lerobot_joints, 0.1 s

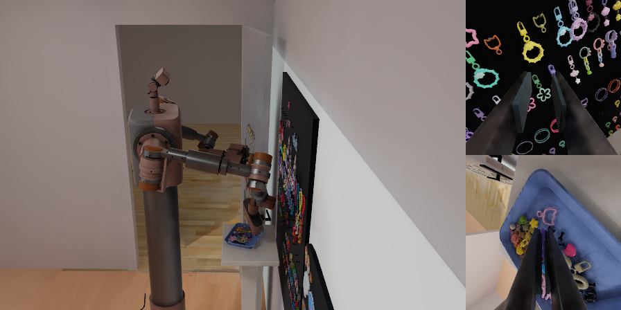R joints -10 73 -31 -86 95 22 50, 412 -76 1207, 8 57 -82, 25 -80 -54, 2. L joints 29 66 12 -124 36 78 -69, 471 83 1488, 90 -44 0, -40 -82 -42, 20. Camera 102 -1767 2194, 12 93 -34, 99 -13 0
{"right_j1.pos": -9.7, "right_j2.pos": 72.5, "right_j3.pos": -30.7, "right_j4.pos": -85.8, "right_j5.pos": 95.3, "right_j6.pos": 21.8, "right_j7.pos": 49.8, "right_grip.pos": 2, "left_j1.pos": 29.2, "left_j2.pos": 66.1, "left_j3.pos": 12.3, "left_j4.pos": -123.9, "left_j5.pos": 36.4, "left_j6.pos": 77.6, "left_j7.pos": -69.4, "left_grip.pos": 25}

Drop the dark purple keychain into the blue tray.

{"right_j1.pos": -11.8, "right_j2.pos": 73.1, "right_j3.pos": -30.8, "right_j4.pos": -83.9, "right_j5.pos": 95.3, "right_j6.pos": 21.4, "right_j7.pos": 47.9, "right_grip.pos": 0, "left_j1.pos": 29.2, "left_j2.pos": 66.1, "left_j3.pos": 12.2, "left_j4.pos": -123.9, "left_j5.pos": 36.4, "left_j6.pos": 77.5, "left_j7.pos": -69.3, "left_grip.pos": 24}
